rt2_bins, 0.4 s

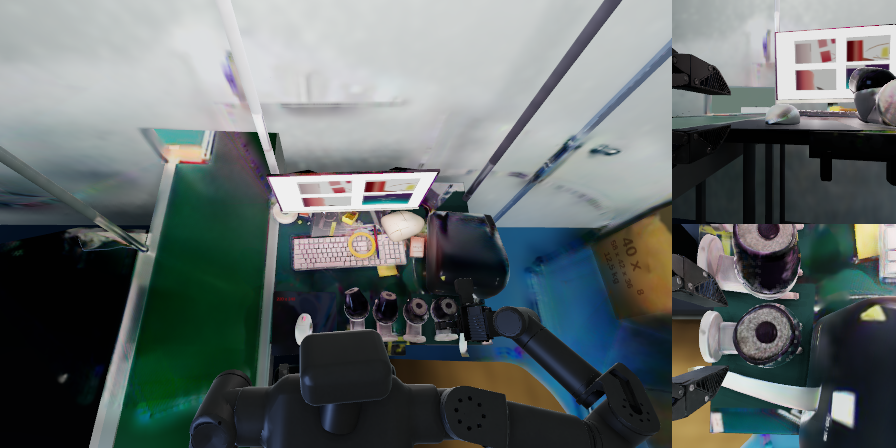R 221 -381 104, 10 1 -100, 4 -100 0, 68. L 95 174 28, 100 3 0, 0 1 -100, 36. Camera 61 12 1287, 41 -1 -91, 0 -100 1

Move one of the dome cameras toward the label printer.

0 131 129 82 128 126 121 92 150 129 113 127 128 128 201
